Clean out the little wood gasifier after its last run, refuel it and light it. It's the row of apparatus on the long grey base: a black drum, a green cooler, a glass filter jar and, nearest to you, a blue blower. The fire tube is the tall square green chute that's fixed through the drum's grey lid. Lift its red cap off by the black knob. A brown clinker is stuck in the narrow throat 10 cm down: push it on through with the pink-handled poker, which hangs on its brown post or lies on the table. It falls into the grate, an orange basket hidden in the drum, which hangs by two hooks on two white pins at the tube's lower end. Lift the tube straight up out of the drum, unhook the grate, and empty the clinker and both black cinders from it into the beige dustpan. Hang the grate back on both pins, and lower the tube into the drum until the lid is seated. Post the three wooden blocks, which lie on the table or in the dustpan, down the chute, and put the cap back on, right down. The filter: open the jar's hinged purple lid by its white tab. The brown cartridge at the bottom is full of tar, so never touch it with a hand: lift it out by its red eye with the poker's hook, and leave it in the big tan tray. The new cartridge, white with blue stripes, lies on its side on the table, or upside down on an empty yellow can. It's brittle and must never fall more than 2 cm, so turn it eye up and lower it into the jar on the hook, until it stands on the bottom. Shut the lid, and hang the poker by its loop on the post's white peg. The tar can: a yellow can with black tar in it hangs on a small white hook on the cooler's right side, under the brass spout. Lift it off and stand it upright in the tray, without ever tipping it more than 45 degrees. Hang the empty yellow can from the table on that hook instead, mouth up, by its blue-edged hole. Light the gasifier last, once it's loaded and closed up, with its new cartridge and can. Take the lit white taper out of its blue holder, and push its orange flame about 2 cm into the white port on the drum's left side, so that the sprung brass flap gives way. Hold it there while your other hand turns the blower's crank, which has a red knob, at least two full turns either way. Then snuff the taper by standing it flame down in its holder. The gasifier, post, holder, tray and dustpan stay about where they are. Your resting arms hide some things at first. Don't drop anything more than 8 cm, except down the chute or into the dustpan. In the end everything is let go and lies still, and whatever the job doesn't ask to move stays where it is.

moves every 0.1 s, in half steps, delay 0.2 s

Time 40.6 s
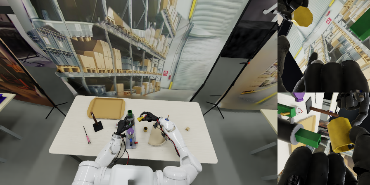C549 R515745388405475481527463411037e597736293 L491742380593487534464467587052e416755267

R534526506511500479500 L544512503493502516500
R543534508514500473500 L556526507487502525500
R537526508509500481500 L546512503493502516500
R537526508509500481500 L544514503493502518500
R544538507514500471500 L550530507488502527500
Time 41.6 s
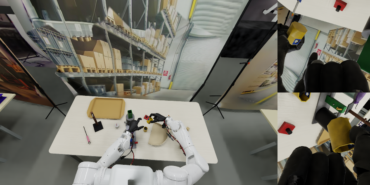C549 R538761393405525483512478403037e604728292 L514759383588537529479475595053e423757278

R555542509516500469500 L529548512486502531500
R555542511516500469500 L523554511484502531500
R555544509516500469500 L519552513486502531500
R554544507516500469500 L517556513486502531500
R554544505514500469500 L517554513486502531500
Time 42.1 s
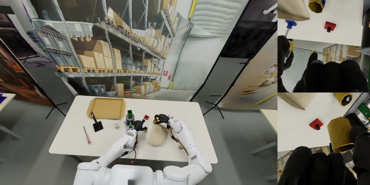C549 R555772397418557491506494400037e607725290 L520776386572567519487486598053e428756291

R532530500507500482500 L511530509491502519500
R508514498 L510526507493502516500
R498506496 L510534507491502521500
R498506496 L512532507491502519500
R498506496 L508516508497500510500
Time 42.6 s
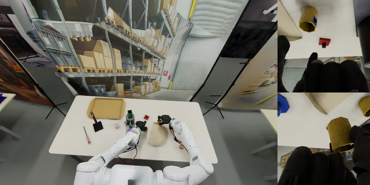C549 R562777398427568496505500400037e608724289 L522786388558581511491493599053e432754299

R498506496 L506512506496500508500
R498506496 L506516504495500510500
R498506496 L506514506497500510500
R498502498 L508510506498500508500
L506510506496502506500
